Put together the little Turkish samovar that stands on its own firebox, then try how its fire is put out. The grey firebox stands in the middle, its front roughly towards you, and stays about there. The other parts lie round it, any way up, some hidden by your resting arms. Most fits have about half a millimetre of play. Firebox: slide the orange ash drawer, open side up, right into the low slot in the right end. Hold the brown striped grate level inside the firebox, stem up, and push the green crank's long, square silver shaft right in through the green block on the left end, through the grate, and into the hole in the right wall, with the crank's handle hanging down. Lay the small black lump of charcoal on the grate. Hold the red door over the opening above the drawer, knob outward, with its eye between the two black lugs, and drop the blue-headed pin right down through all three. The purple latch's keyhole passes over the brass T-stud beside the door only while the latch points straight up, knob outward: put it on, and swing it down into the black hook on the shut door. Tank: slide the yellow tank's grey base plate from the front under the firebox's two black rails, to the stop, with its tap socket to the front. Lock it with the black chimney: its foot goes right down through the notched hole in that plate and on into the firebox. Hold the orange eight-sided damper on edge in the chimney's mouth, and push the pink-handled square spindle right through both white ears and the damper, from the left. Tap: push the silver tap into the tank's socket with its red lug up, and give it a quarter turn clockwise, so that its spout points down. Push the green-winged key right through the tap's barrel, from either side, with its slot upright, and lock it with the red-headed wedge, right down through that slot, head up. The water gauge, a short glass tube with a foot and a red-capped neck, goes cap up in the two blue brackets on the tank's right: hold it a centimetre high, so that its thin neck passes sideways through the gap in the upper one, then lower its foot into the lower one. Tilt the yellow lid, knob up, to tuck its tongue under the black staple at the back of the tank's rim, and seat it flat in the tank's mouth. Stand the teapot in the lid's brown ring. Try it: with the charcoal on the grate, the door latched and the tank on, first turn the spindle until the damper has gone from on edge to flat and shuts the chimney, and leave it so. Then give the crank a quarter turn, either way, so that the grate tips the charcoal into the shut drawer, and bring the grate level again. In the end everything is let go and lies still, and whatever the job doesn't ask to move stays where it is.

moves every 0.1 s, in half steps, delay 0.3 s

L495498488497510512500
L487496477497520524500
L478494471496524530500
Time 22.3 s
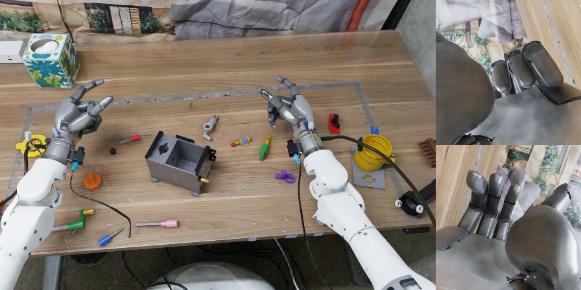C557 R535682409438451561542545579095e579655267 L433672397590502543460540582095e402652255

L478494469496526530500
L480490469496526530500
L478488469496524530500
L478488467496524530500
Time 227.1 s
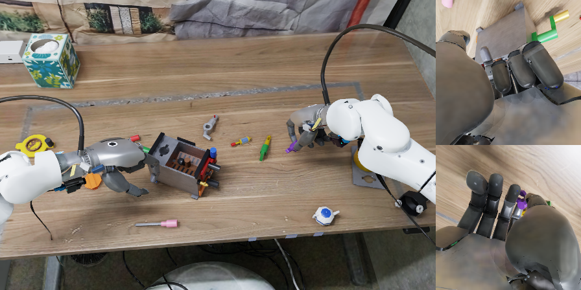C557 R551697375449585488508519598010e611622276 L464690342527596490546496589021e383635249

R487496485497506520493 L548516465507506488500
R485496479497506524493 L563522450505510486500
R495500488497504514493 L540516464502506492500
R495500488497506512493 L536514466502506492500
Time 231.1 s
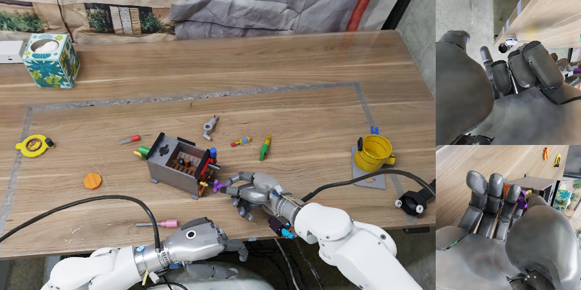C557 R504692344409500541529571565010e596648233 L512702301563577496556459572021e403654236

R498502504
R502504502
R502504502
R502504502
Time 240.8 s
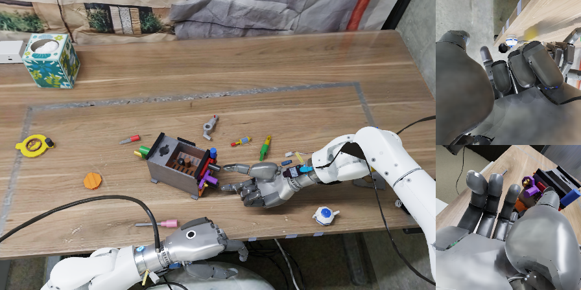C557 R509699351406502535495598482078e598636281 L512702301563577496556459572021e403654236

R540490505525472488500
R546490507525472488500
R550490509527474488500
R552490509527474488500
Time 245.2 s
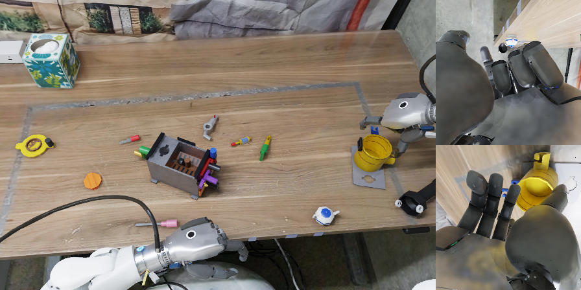C557 R609693376478596483443501582089e616606279 L512702301563577496556459572021e403654236

hold
hold
hold
hold
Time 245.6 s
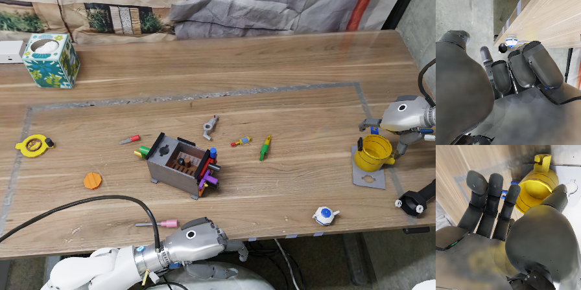C557 R609694377478596484442500581089e616607279 L512702301563577496556459572021e403654236

hold
R502516500
R502528502
R500534500500502500500
R498528502
R498522500
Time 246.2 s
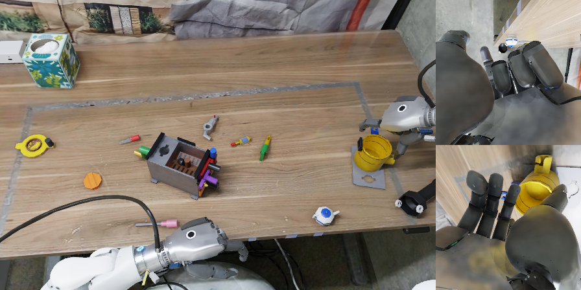C557 R609697377479597485442500581089e616607279 L512702301563577496556459572021e403654236

R498520502
R500518502
R500514502500502502500
R500510504
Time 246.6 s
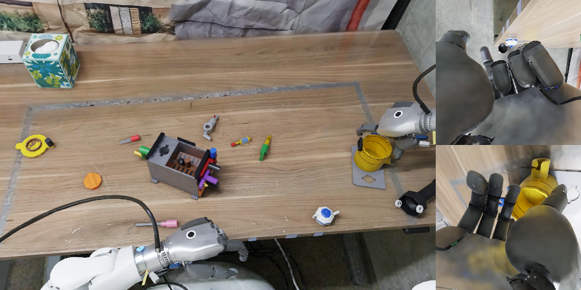C557 R609701377479597485442500582089e615609280 L512702301563577496556459572021e403654236

R500510504
R498506504500502500460
R498500504500502500460
R500500502500500500460
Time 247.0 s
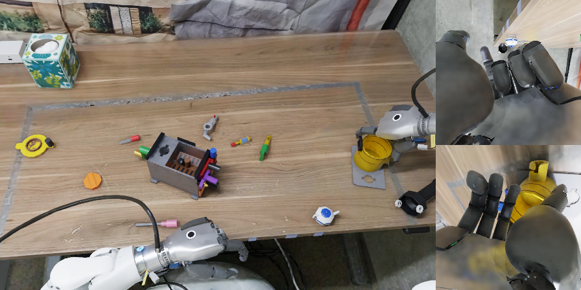C557 R609704377478596485443500582089e614611281 L512702301563577496556459572021e403654236

R500500502500500500460
R500500502500500500460
hold
hold
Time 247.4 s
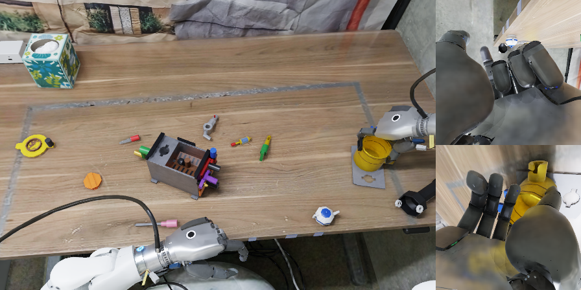C557 R609704377478596485443500582073e614611281 L512702301563577496556459572021e403654236

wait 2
R500476500
R500454500
R502450532508504495490
R506460563517510489490
R501476552514508493490
R499484546512510493490
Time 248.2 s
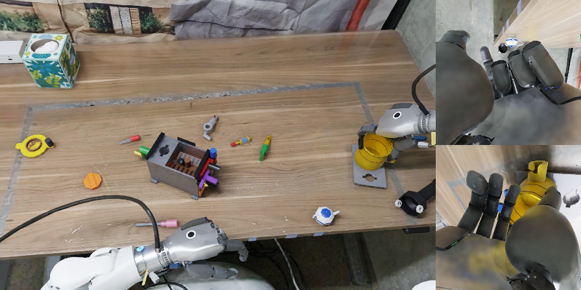C557 R609700378479597485444500583073e615610280 L512702301563577496556459572021e403654236

R504484560515516489490
R498480566519514489490
R492476566518518493490e495526492
R492474566518524493490e493532492
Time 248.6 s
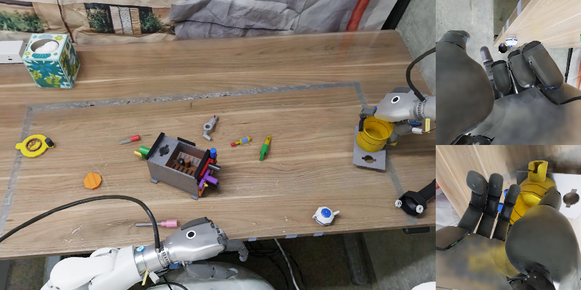C557 R611695391486599498452495588073e615610279 L512702301563577496556459572021e403654236

R491478550514518497490
R490474539514520499490
R495470542516530499490
R490470535516534503490
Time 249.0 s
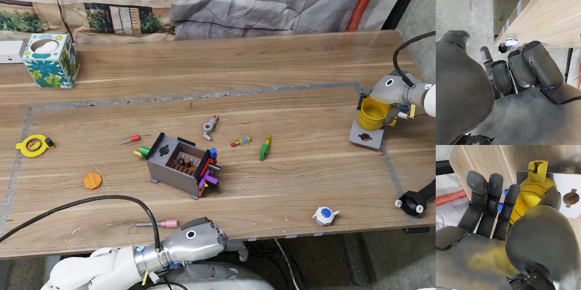C557 R611691403492599511464487592073e614614278 L512702301563577496556459572022e403654236

R485474523512534505490
R490482505508534506490
R488484497507536510490
R487494483503536512490
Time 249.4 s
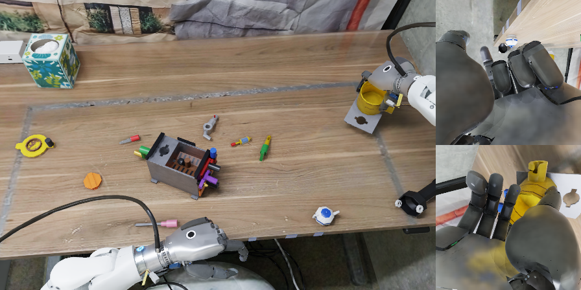C557 R611686410496598521487479597073e613618276 L512702301563577496556459572022e403654236

R484500473501534514490
R482506463497534516490
R483510455497534516490
R479514449495532518490
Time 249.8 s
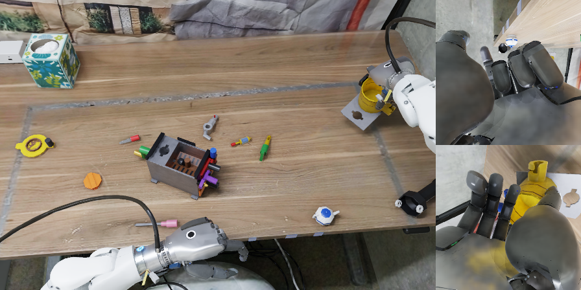C557 R610685407495597524514476596073e611623274 L512702301563577496556459572022e403654236

R476518442493532520490
R474520438491530517490
R472522438491528517490
R479516459495518512490
